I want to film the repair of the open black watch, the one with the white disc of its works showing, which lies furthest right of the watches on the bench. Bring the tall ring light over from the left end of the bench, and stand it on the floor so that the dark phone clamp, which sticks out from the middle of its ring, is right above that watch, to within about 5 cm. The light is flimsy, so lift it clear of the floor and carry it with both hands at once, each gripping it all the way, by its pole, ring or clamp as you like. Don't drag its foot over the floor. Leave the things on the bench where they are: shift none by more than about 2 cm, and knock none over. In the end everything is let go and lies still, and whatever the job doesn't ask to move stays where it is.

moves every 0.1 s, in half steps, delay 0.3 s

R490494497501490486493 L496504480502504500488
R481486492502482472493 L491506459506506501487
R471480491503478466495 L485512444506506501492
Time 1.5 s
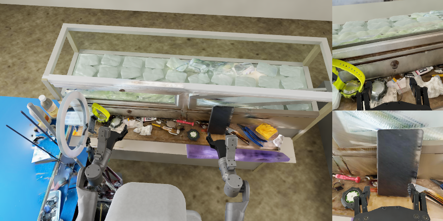C562 R558759360493529596600502506072e559746217 L445756372522524594597501477073e419749230

R463480491503476468500 L483514440504506500500
R455480490503474468500 L479514438504506502500
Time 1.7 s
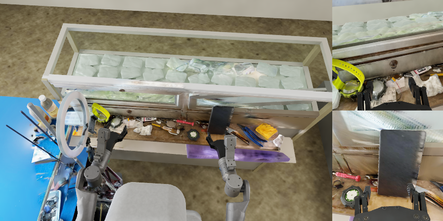C562 R558758360491529595599496510068e562746216 L445756369524523595597501476065e419748227

R453478490503474468500 L479512436506508503500
R442476493503474470500 L477512436506508501500
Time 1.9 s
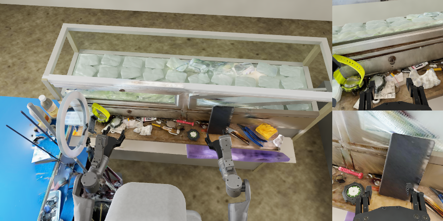C562 R555756359487529595597484518066e567744216 L444757364526520594596502473061e417744221

R438472495502472472500 L475514436504506500500
R430472496504472474500 L475514438504506502500
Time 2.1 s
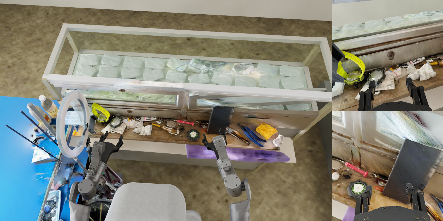C562 R550754358482530594592473526066e573743217 L442757358528518594596503471061e416741215

R430472498506474474500 L475512438504506502500
R450482498503482484500 L479510460
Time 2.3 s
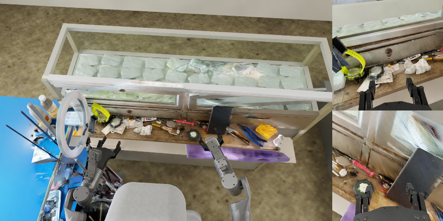C562 R545752357477532592586463534066e578741218 L440758352531515594595503468061e415736209

R450482498503484486500 L479512464500504502500
R438482499504480482500 L478506458504506500500
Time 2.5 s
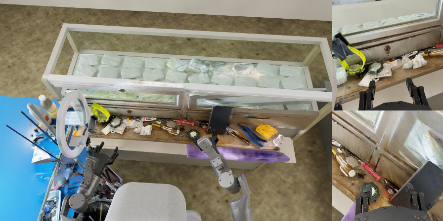C562 R538750357471533590579455542066e582740222 L438758346533513593594505466061e414732205

R440478499503480484500 L477510462
R442478499505482484500 L477510464502504502500
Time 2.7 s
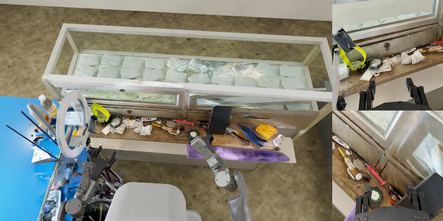C562 R533748357468534589574450546066e584740225 L436759342534513593593505465061e413729201

R432480500507480485500 L477504464504506500500
R432480498505478486500 L473508464502504502500
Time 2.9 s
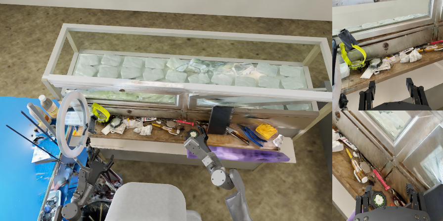C562 R527747357464535586567445550066e586740229 L434760338536511593593506463061e413726199

R434482500505480486500 L475506468502504502500
R432482502507480485500 L475504468504504500500
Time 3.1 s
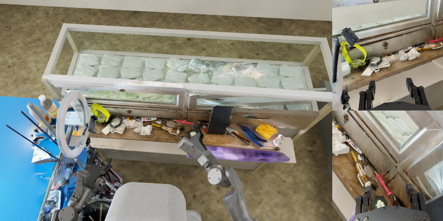C562 R521745356460536585560441553066e588740233 L432760334538510592592506461061e412723198

R428484502507480487500 L473504468504504500500
R428482502507480489500 L472506470502504502500
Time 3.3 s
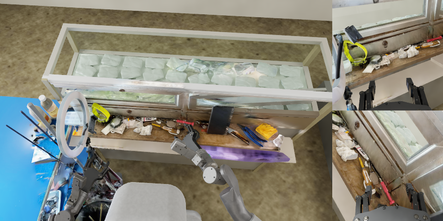C562 R514743356456536582553437557066e588740239 L430760331539509591591507460061e412721196

R426484502507480489500 L470504473502504502500
R425484504509480487500 L470502475504504502500
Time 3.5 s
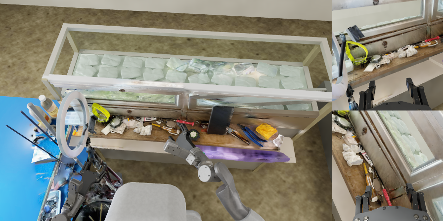C562 R507742356452537580546433559066e588740244 L428760328541507591591508459061e411719195

R456490502505488492500 L481502484
R454490502505486492500 L481502486502504500500
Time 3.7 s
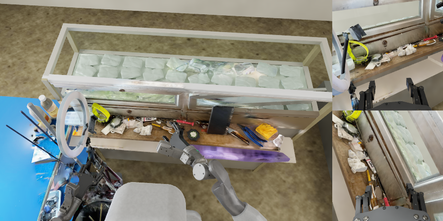C562 R500740356448537577539430560066e587740250 L425760325542506590590508457061e410718194

R440492501507482491500 L475498484504506500500
R426488502511480489500 L467500481
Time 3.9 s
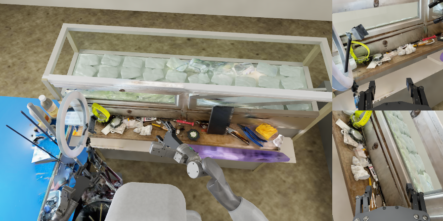C562 R493739356445537575532427560066e586740256 L423760323543505590589509456061e409716194

R454492502507488493500 L481500488
R452492502507486493500 L481498488502504500500
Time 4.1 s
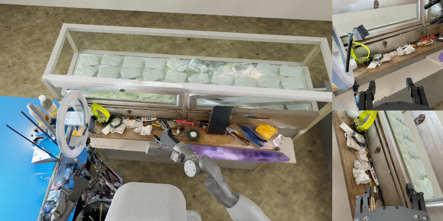C562 R488739356442538572527425561066e585740260 L421759321545503589589510455061e408716194

R440494503511482491500 L475496488504506500500
R426492500511480489500 L467498487504504502500
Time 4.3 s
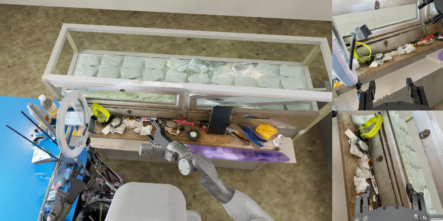C562 R482738356439538570521423560066e583740264 L419759320546503589588510454061e407715194

R426494500511480489500 L469496489504504502500
R424490501515478489500 L467496491504506502500
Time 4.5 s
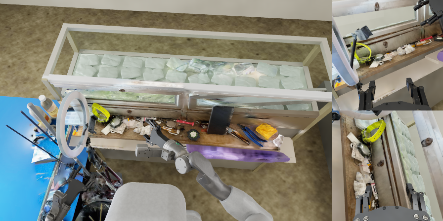C562 R477737357437537568516420558066e581739268 L417759319547502588588510453061e406714195

R434496502513480489500 L468494493504506502500
R434496500515480489500 L466494497504504500500
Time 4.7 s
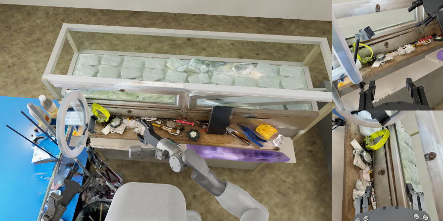C562 R470736356433537565508418556066e578739273 L414758318549501587587512452061e404714195

R428498502517478487500 L466490499504504500500
R438498501513482489500 L470492501504504502500
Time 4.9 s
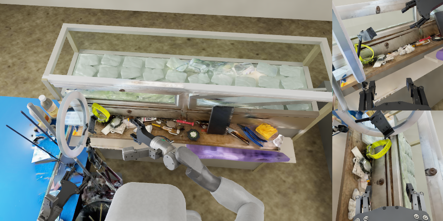C562 R462736356430537561501415552066e574737278 L411757317551500586586513450061e402713196

R440498501515482489500 L468490503506506503500
R434500500519478488500 L463488505506506501500
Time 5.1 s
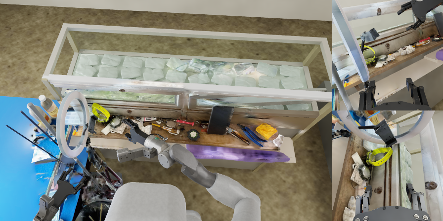C562 R455735356427536558494412547066e571736282 L408757316552498586585513449061e400713197

R448502502515482491500 L471492506
R456502502515484491500 L475492506504504502500
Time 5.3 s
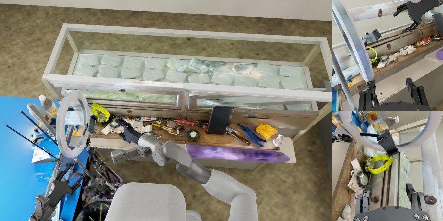C562 R449735356425536555488410542066e568734286 L405756316553497584584514447061e398713199

R458504500517484489500 L475490508504504502500
R460502499515486491500 L473490510504504502500
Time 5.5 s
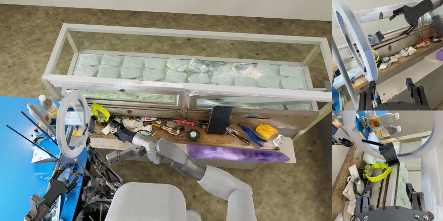C562 R442735356422536551481409536066e565733289 L402754317555495583583515446061e396713201

R472500502510490495500 L482494504e472488518
R478502502508490495500 L486496505502502500500e473484516
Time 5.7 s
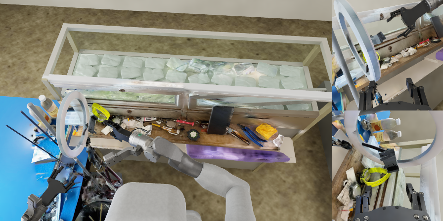C562 R438736356420536548476407530066e562731292 L400754317556495583582516445061e394714202

R480502500508492495500 L490500503500504500500
R482502500508494495500 L490500503
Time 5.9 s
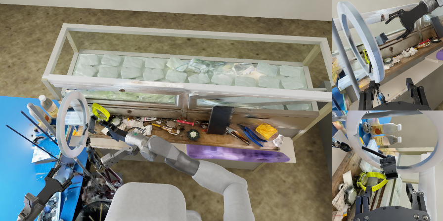C562 R435736356419536546473407524066e560730294 L397752318557494582581517444061e392713204

R482502498508492495500e496480520 L490496505502502500500
R484502501508492495500e498478520 L490496503
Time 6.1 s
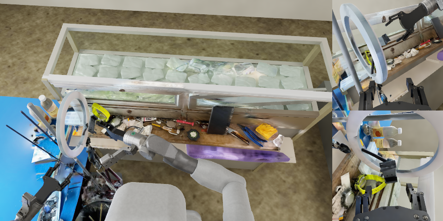C562 R432736356418536545470407520066e559729295 L396752318558493581581517444061e390712205

R486500501508494495500 L490496505504502502500e479484514
R486502501506494497500 L490496505e475482516
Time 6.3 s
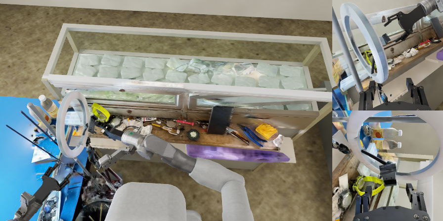C562 R430736356417536544469407517066e558727296 L395752319559493581580517443061e389712206

R490500499504496498500 L496502502
L498502498
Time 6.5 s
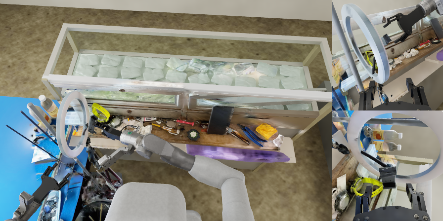C562 R429736356417536543466407514066e558725298 L394751319559492580580518443061e388712207

hold
hold
